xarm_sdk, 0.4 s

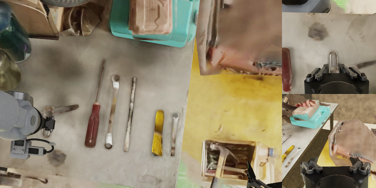R 303 -332 148, 79 20 -58, 25 -97 0, 90. L 350 261 14, 13 0 -99, -1 100 0, 25. Camera 175 -32 1165, 25 3 -97, 11 -99 0
right.set_servo_cartesian([303.4, -331.5, 148.0, 179.6, -54.9, 14.9])
right.set_gripper_position(850)
left.set_servo_cartesian([350.4, 260.9, 13.8, 179.8, 7.4, -179.5])
left.set_gripper_position(240)

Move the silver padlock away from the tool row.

left.set_servo_cartesian([344.0, 260.5, 64.5, 180.1, 2.5, -179.6])
left.set_gripper_position(0)
